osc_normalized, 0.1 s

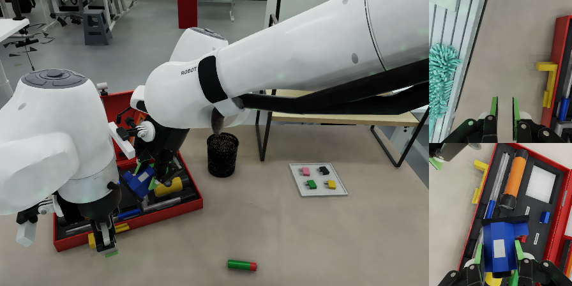R 406 153 101, -7 41 -91, 70 67 24, 47. L 248 198 81, 0 0 -100, 93 36 0, 19. Camera -83 26 582, 79 -4 -61, -2 -100 3

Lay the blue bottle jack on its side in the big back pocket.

[0.007, 0.071, -0.007, 0.030, 0.071, -0.044, 0.84, 0.000, 0.000, 0.000, 0.002, 0.002, 0.000, 0.52]
